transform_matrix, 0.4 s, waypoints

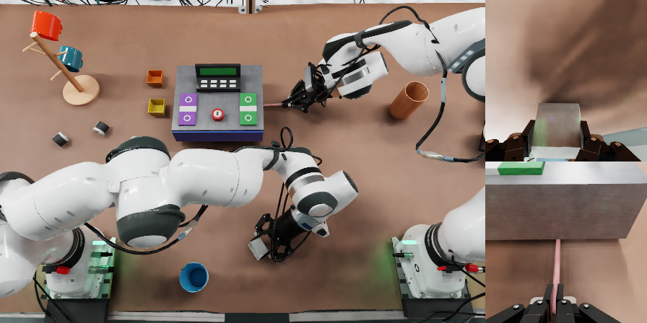R 511 -127 23, 0 75 -66, 100 0 0, 7. L -1 -19 30, -41 64 -65, -84 -54 0, 53. Camera -99 22 1033, 36 1 -93, 0 -100 -1
right matrix: -0.002 1.000 0.005 0.511 0.664 -0.002 0.748 -0.127 0.748 0.005 -0.664 0.023; gripper: 0.007
left matrix: 0.353 -0.843 -0.407 -0.001 -0.550 -0.539 0.639 -0.019 -0.757 -0.002 -0.653 0.030; gripper: 0.053

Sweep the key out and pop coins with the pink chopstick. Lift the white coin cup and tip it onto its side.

right matrix: 0.014 1.000 0.000 0.513 0.680 -0.010 0.733 -0.128 0.733 -0.010 -0.680 0.020; gripper: 0.000
left matrix: 0.354 -0.842 -0.407 -0.001 -0.548 -0.539 0.639 -0.019 -0.758 -0.003 -0.652 0.030; gripper: 0.013
